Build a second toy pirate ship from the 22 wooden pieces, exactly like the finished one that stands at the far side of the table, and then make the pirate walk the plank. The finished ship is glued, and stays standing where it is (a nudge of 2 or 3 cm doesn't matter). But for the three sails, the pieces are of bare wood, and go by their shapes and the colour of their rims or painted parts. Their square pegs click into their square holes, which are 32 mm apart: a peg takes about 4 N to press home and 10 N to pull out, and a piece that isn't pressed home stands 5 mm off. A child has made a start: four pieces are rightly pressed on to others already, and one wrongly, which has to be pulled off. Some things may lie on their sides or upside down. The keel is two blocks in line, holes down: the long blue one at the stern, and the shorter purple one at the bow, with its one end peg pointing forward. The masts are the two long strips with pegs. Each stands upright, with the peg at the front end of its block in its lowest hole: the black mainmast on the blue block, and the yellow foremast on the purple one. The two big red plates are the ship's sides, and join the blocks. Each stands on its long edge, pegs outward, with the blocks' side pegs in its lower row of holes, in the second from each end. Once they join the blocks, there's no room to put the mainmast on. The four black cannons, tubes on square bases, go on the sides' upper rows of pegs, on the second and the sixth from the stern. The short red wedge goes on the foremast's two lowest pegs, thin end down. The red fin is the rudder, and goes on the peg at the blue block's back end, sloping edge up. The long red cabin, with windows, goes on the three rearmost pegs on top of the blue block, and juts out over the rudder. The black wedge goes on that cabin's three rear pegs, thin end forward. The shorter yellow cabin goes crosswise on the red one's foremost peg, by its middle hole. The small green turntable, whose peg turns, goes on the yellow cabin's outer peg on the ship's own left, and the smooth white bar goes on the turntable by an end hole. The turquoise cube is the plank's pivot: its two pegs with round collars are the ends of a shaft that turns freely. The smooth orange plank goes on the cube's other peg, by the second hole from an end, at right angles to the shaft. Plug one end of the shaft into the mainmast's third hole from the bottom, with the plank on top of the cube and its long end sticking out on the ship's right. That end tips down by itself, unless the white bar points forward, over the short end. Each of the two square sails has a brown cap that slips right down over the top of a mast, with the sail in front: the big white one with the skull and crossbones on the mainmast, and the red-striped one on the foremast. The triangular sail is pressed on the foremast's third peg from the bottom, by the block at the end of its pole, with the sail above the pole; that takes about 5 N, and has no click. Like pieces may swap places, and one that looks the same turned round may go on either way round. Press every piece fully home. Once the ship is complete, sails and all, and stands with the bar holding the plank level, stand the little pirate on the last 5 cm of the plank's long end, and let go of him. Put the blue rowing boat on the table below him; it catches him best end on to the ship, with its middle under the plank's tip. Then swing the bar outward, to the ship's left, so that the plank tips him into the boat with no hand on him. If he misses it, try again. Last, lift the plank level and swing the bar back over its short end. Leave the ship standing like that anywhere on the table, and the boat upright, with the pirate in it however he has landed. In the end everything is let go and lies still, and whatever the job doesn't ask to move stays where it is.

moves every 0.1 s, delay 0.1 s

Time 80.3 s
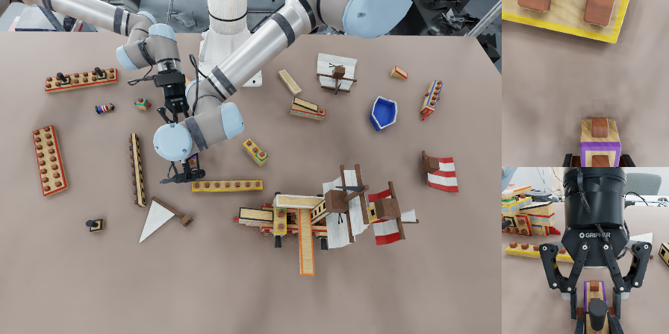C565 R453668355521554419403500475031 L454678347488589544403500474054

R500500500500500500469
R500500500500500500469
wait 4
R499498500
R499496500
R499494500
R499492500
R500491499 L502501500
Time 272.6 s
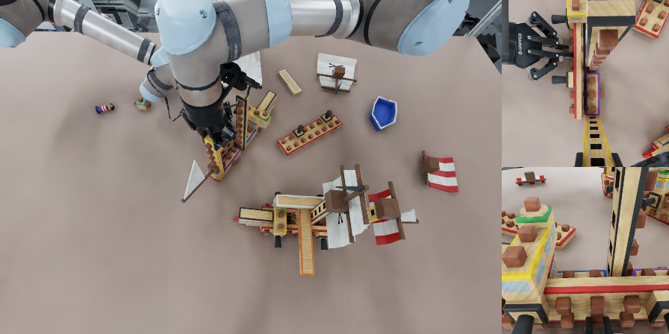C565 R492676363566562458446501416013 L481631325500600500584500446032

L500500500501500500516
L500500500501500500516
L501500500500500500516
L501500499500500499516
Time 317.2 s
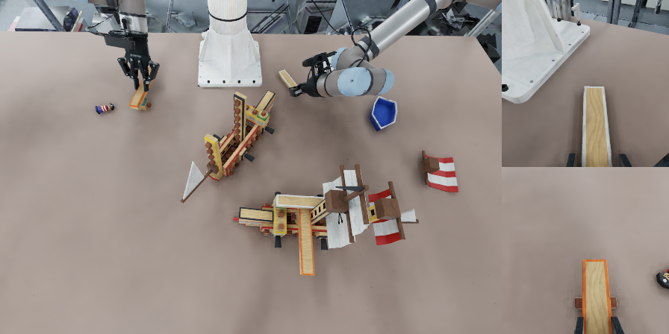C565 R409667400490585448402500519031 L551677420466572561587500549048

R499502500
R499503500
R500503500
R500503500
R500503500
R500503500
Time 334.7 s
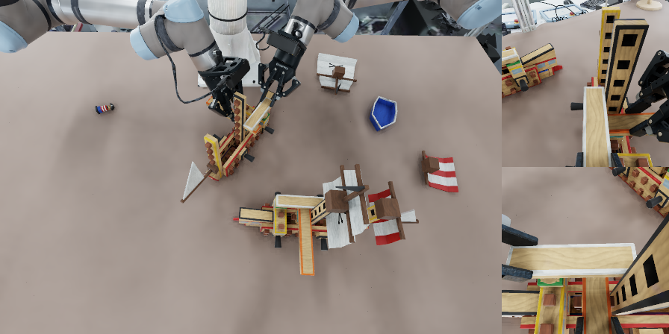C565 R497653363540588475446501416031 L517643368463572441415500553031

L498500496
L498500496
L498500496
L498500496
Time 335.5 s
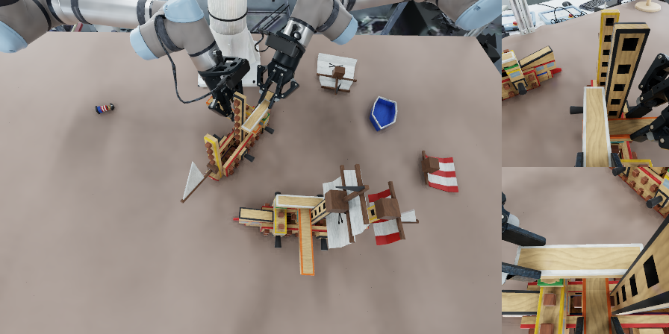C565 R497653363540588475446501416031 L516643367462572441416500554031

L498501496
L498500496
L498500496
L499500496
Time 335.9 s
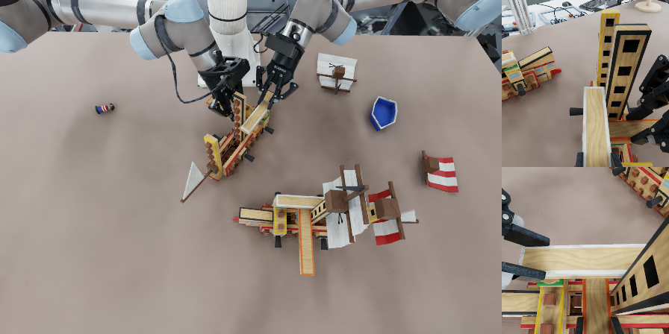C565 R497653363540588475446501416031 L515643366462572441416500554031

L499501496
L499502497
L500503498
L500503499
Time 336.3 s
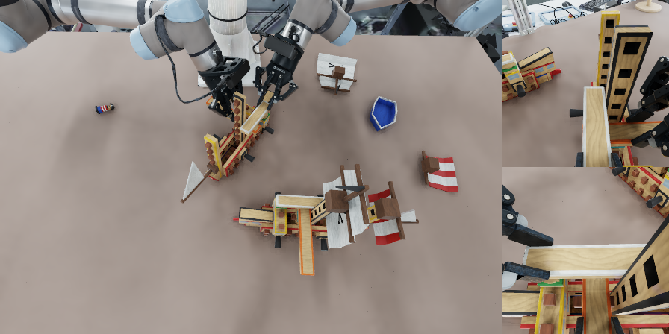C565 R497653363540588475446501416031 L515643365462572441416500554031

L500504499
L500504499
L500504499
L500504499
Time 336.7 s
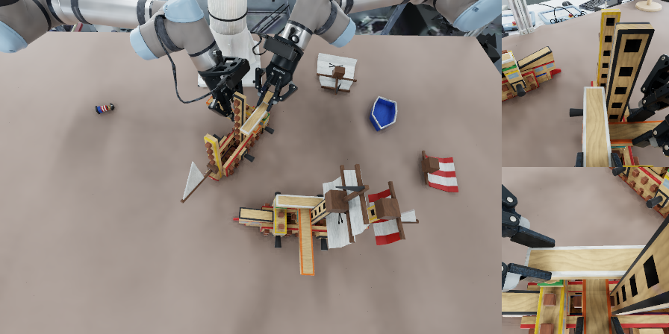C565 R497653363540588475446501416031 L515644365463572441416500554031

L500504499
L501504500
L501504500
L501504500
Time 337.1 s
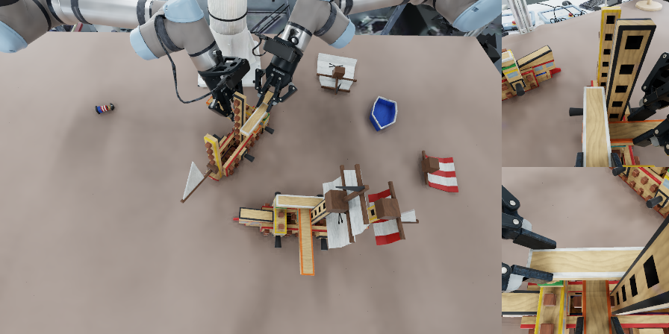C565 R497653363540588475446501416031 L515645365463572441416500554031

L501504500
L500504500
L500504500
L500504500
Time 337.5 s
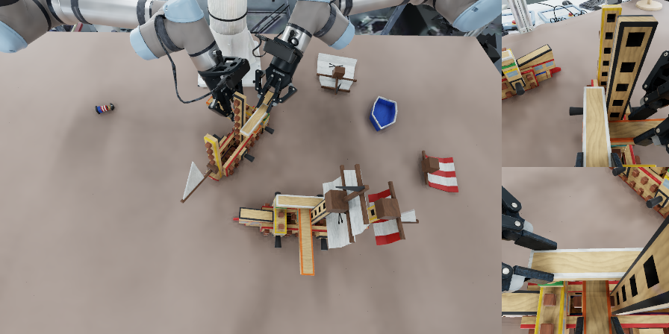C565 R497653363540588475446501416031 L515646365463572441416500554031

L500503500
L500503500
L500502500
L500502500
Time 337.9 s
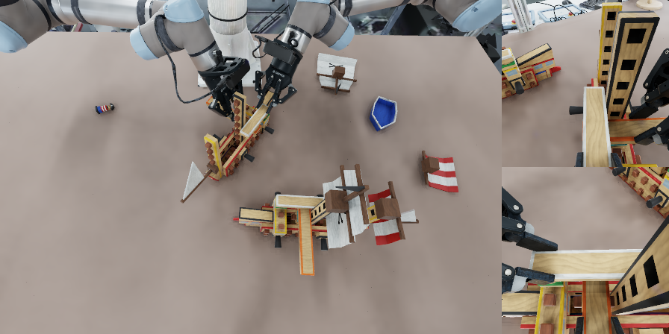C565 R497653363540588475446501416031 L515646365463572441416500554031

L500502500
L500502500
L500503500
L500503500
L500504500
L500504500
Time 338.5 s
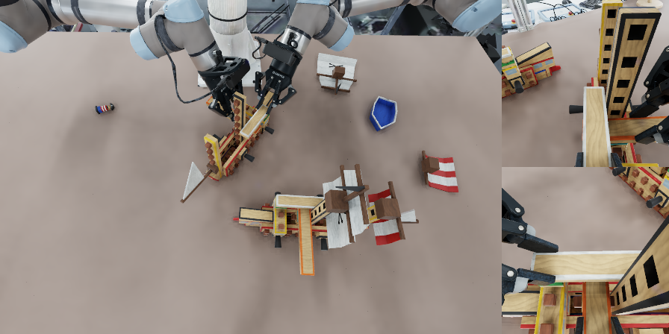C565 R497653363540588475446501416031 L515647365463572441416500554031

L500503500
L500503500
L500503500
L500503500
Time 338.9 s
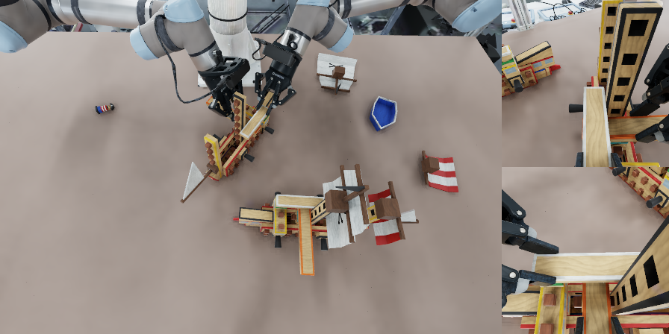C565 R497653363540588475446501416031 L515648365463572441416500554031

L500503500
L500503500
L500502500
L501502500
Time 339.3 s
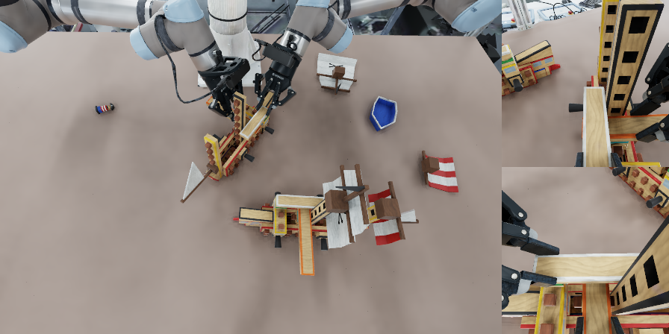C565 R497653363540588475446501416031 L515649365463572441416500554031

hold
L501502500
hold
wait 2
L500501500
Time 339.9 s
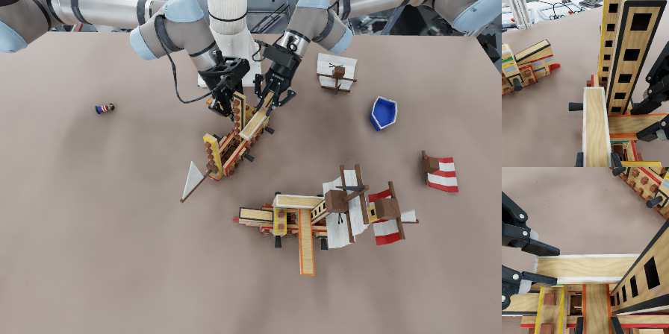C565 R497653363540588475446501416031 L515649365462571441416500554031

hold
L500502500
L500502500
L500502500
L500500500
hold
L501499500
hold
R499500499
hold
R499500498
R498500497
R498500497
R498500497
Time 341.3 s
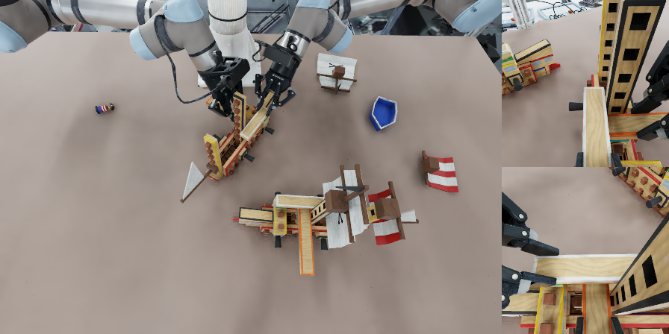C565 R496653363540588475446501416031 L515649365463572441416500554031

R498500497
R498501497
R498501497
R498501497
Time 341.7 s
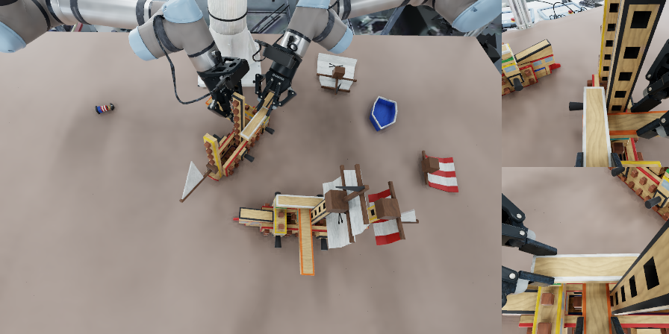C565 R496652362540588475446501416031 L515649365463572441416500554031

R498501497
R498501498
R498501498
R498500498
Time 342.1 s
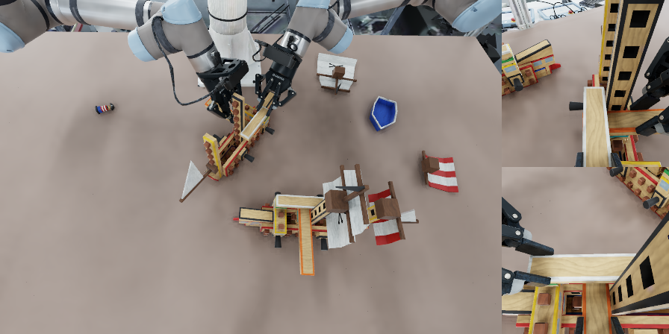C565 R496653361540588475446501416031 L515649365463572441416500554031

R498500499
R498500498
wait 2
R500501501
R501501502
R501501503
R502501503
R502501504
R502501504
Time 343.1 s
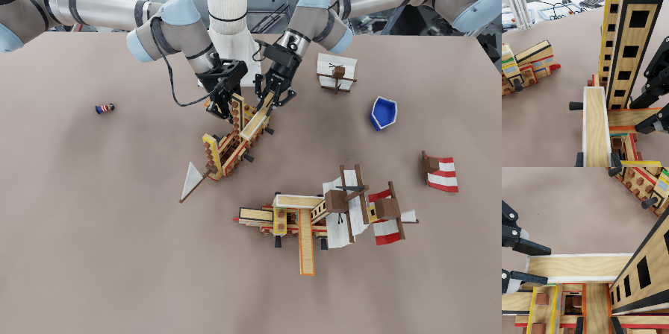C565 R495653361540588475446501416031 L515649365462572441416500554031

R502500504
R502500503
R502500503
R502500503
R501500502
R501500502
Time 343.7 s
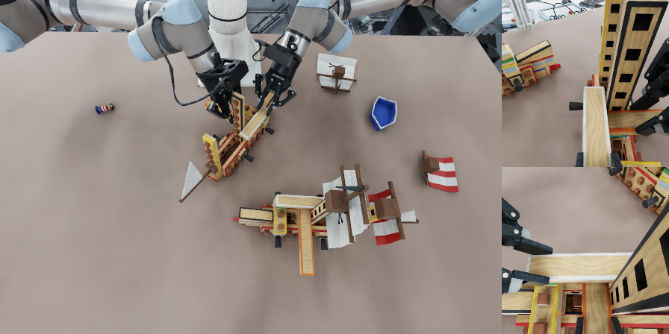C565 R496653361539588475446500416031 L515649365462572441416500554031

hold
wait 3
R500499500500500500514 L499500500500500500514
R500499500500500500512 L499500500500500500512
R500499500500500500512 L499500500500500500512
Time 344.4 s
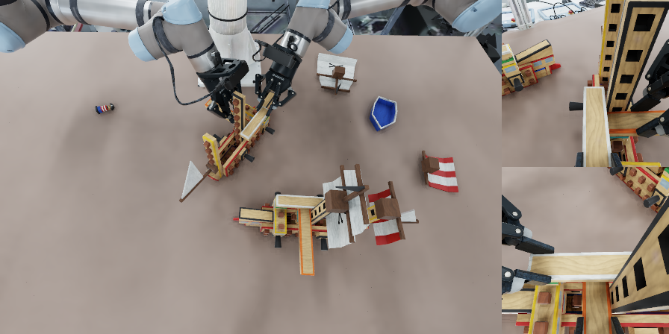C565 R496653362539589475446500416031 L515649365463572441416500554031

R500499499500500500512 L500500500500500500512
R500499499499500500509 L500500500500500500512
hold
hold
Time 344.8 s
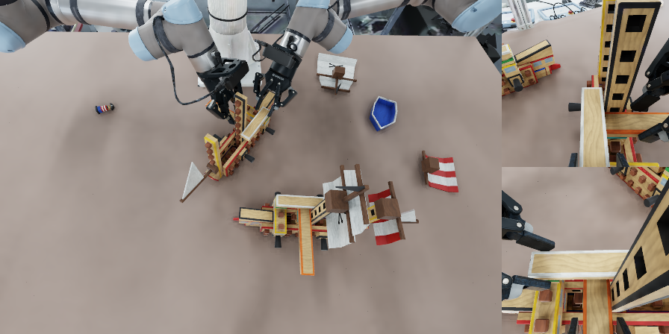C565 R496653362539589475446500416043 L515649365463572441416500554043

hold
hold
hold
hold
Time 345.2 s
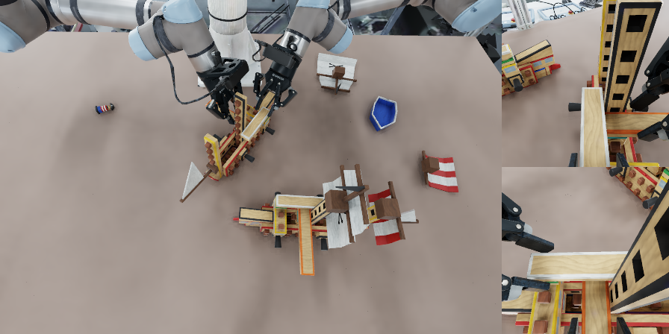C565 R496653361539588474446500416043 L515649365463572441416500554043

hold
R494487504 L506490509
R488474508 L511479518
R480462512499500498500 L520469526501498500500
R473453515498500496500 L527462530503495500500
R455451519492500487500 L550470520509485499500
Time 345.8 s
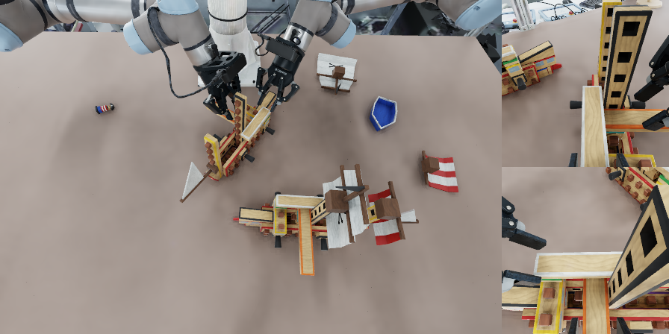C565 R493646363540588474446500416043 L518644369463572441415500553043

R438452523487500479500 L570480509514475497500
R423456526481500470500 L586493496517465496500
R412459528477500463500 L595503487519457494500
R405461529475500461500 L597509481517452493500
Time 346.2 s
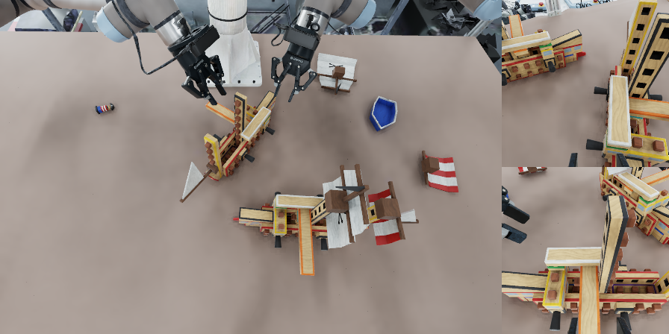C565 R481637368553578466446500416043 L532640371475578443407498538043

R401463529475500459500 L596513478515449492500
R408468526478501465500 L594515476511447491500
R415474523482501470500 L591516475507446490500
R435482516487501479500 L588517475503446488500
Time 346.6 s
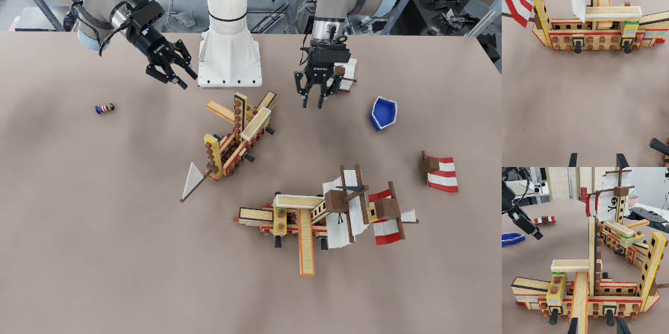C565 R461628375574550454447499415043 L555644366503586450400502497043

R456489510492501487500 L587518474499446487500
R475495505496501493500 L586519474495447486500
R487499502498500497500 L586519473491448485500
R493501501 L586519473487449483500
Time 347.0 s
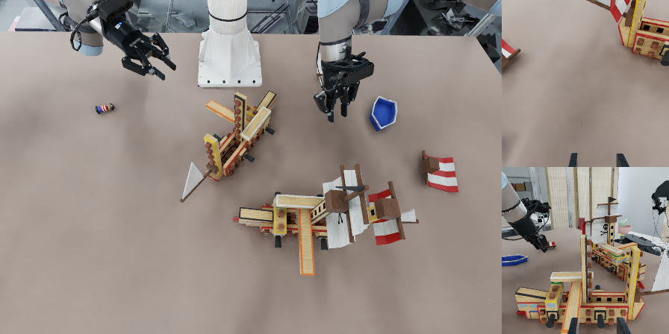C565 R448625378579534449446500416043 L579649359537584460415513449043

R496501500 L587520472484450482500
R498502500 L590521471480452480500
L592522469477454479500
L595523467474458478500
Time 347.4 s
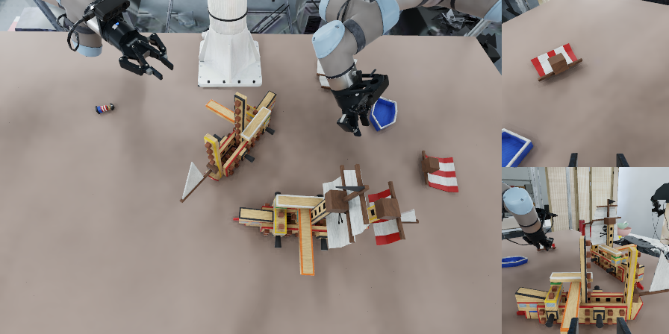C565 R447625378580533449446500416043 L600655352564571471446515417043

L598524466472462478500
L598525465478473483500
L598526465485482488500
L586524469491490493500
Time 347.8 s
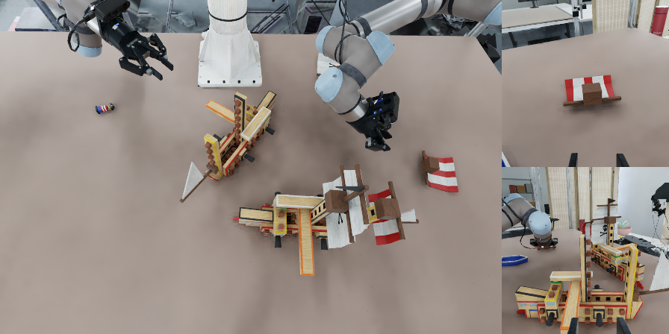C565 R447625379579534450447499415043 L624661344582553479473503404043

L576522473495495496500
R501498500 L553515481498498498500
R501498500 L534510487
L519505493
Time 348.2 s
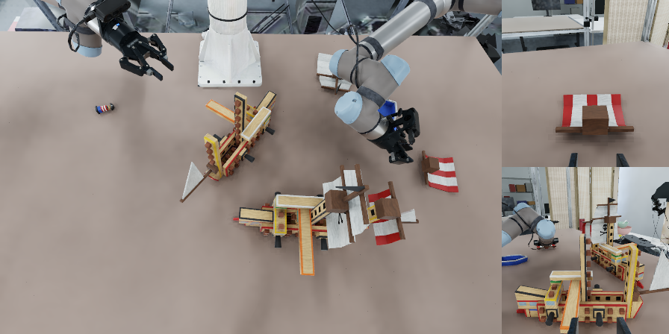C565 R447625378579534450447499415043 L639666338584550480477500403043

L509502496
L505501498
L502500498
hold
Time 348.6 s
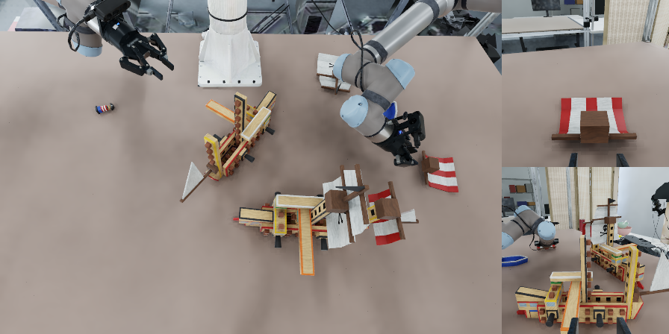C565 R447625378579534450447500415043 L642667337584550480477500403043

hold
hold
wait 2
L513502498500500500516
L527504495500499500516
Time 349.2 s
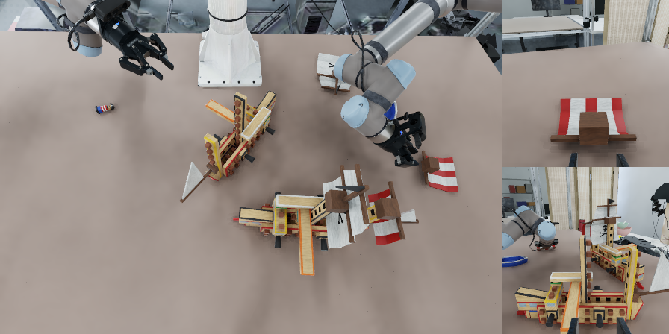C565 R447625378579534450447500416043 L643666337584550480477500403043

L537507493500499500516
L542510492500499500516
L540512492500500500508
L536514493
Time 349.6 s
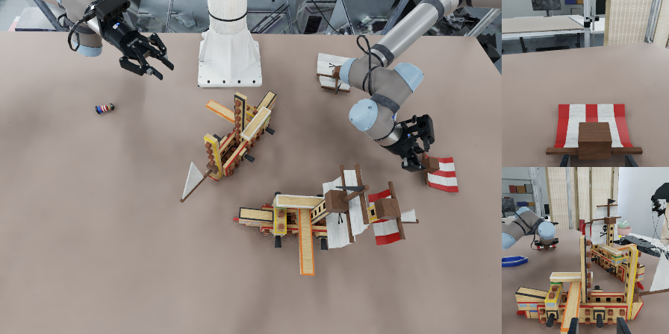C565 R447625379579534450447500415043 L651668335585550481478500402059

L529513495
L523511496
L516508498
L510505499
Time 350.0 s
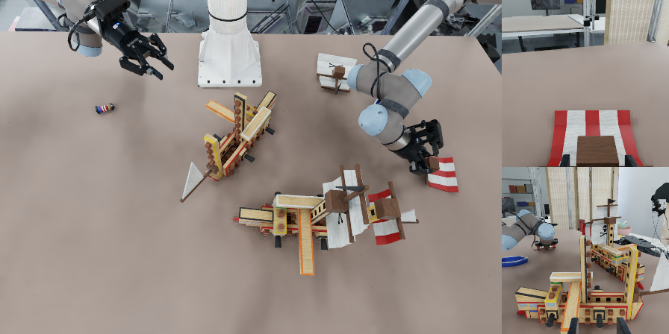C565 R447625379579534450447500415043 L658671333584550481477500403059

L506503499
L503501500
L502501500
hold
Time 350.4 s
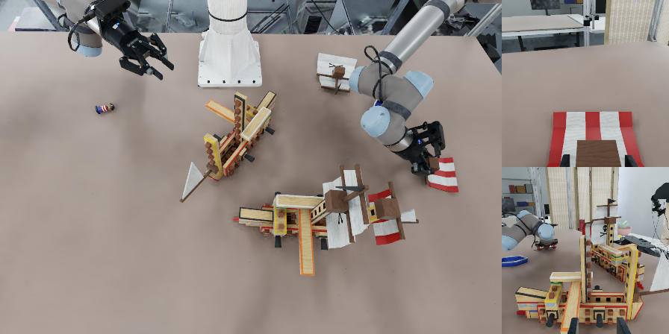C565 R447625379579534450447500415043 L659672333584550480477500403059

hold
hold
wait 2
L499499500500500500460
L499499500500500500460
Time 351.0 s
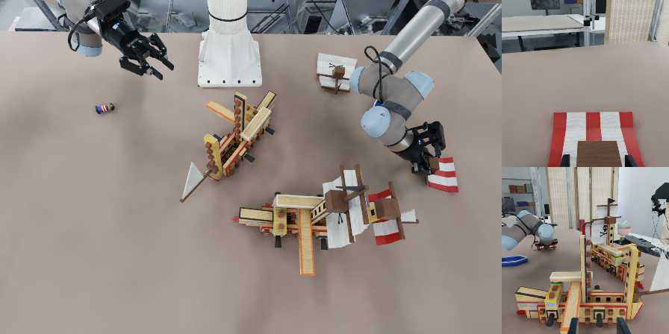C565 R447625379579534450447500415043 L659672333584550481477500403059

L499499500500500500460
L499500500
L500500500500500501460
L500500500500500501460
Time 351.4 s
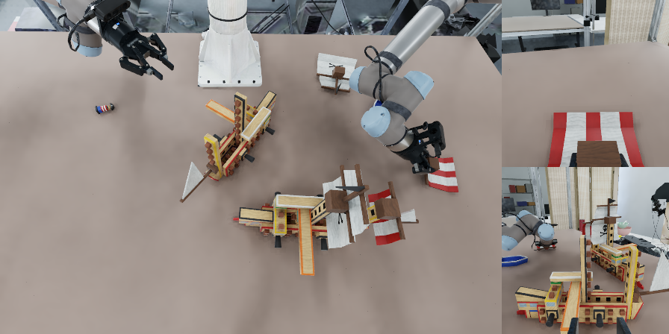C565 R447625379579534450447500415043 L659672333585550481478500403042

L500500500500500501460
L500500500500500500460
hold
hold
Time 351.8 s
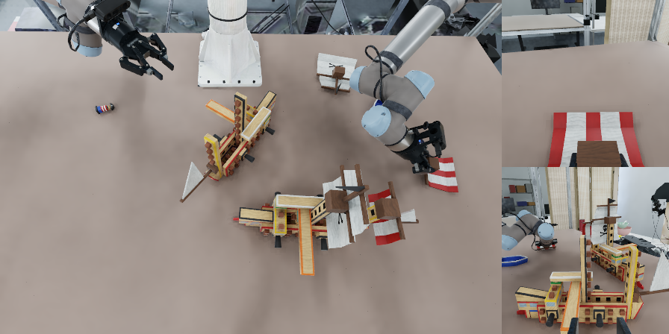C565 R447625379579534450447500415043 L659672333584550481477500403042

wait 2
L500487500
L500474500
L499460500500500501490
L499450500499499503490
L480443499499497512490
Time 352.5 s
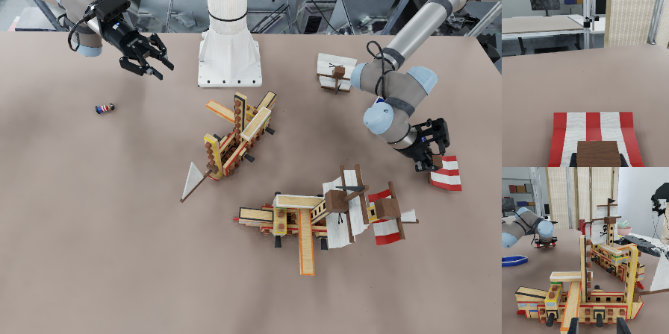C565 R447625379579534450447500415043 L659667333584550481477500403042

L461438499498494522490
L439438498497491532490
L423438498497489539490
L411441497496486543490
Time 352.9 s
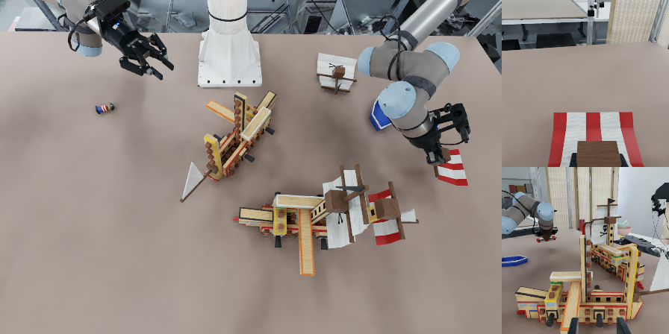C565 R447625379579534450447500415043 L651653333576562483482495402041

L403443496496484545490
L399445496496482545490
L396446495496481545490
L395447495496479544490
